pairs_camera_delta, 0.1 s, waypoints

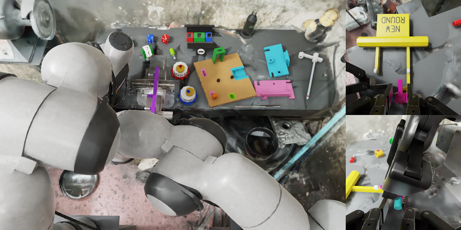R -260 -87 1014, 31 -54 78, 93 33 -14, 29. L -257 -122 1010, -32 25 91, 39 -84 37, 27. Camera 922, 1 -39 -92

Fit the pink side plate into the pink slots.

R: position x=-10 y=+22 z=-32 rotation rx=+0.6 ry=+0.7 rz=+0.4 grip=-1 | L: position x=+12 y=-14 z=-43 rotation rx=+0.0 ry=-0.2 rz=+0.1 grip=-1
